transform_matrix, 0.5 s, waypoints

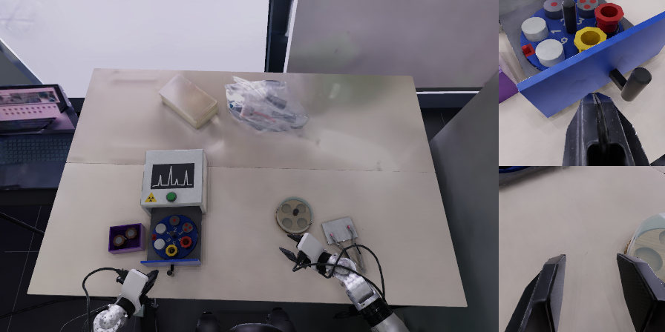R 287 -90 60, 49 76 -43, 84 -55 -1, 38. L 200 265 56, 75 -38 -54, -45 -89 0, 0. Camera 78 15 985, 43 0 -90, 2 -100 0
right matrix: 0.243 0.837 0.491 0.287 0.353 -0.548 0.758 -0.090 0.903 -0.010 -0.429 0.060; gripper: 0.038
left matrix: 0.488 -0.447 0.749 0.200 -0.241 -0.894 -0.377 0.265 0.839 0.004 -0.544 0.056; gripper: 0.000

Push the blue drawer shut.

right matrix: 0.245 0.837 0.489 0.287 0.353 -0.547 0.760 -0.089 0.903 -0.014 -0.429 0.060
left matrix: 0.489 -0.443 0.751 0.235 -0.233 -0.897 -0.377 0.266 0.841 0.010 -0.542 0.056
